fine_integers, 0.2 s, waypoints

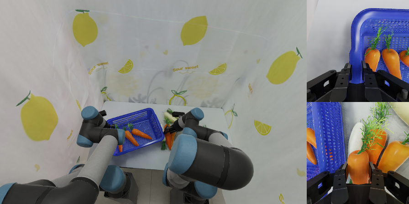R 331 -57 63, -5 50 -86, 29 -82 -49, 36. L 278 331 100, 5 -12 -99, 40 -91 14, 17. Camera -132 32 1089, 57 2 -82, 7 -100 2
33131,-5727,6322,-25861,-3977,-440,3581,27814,33122,10041,29449,6150,393,1672

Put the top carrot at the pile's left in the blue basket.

33049,-5922,6875,-25865,-3980,-435,0,27801,33138,10058,29454,6142,382,5
